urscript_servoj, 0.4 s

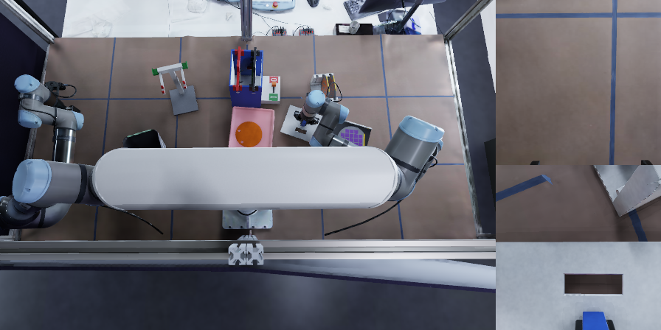R joints 38 -76 105 -81 115 82, 423 -311 65, 0 0 -100, -36 -93 0, 23. L joints -93 -81 -100 -83 -134 7, 407 855 233, -7 3 -100, 0 -100 -3, 88. Camera -141 -15 1607, 21 1 -98, -1 -100 -1
servoj([0.6627, -1.3284, 1.8355, -1.4208, 2.0027, 1.4297]) # right
rq_move(188) # right
servoj([-1.6154, -1.4211, -1.7466, -1.4405, -2.3475, 0.1229]) # left
rq_move(0) # left

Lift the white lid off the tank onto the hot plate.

servoj([0.6553, -1.3267, 1.8110, -1.3956, 1.9975, 1.4383]) # right
rq_move(255) # right
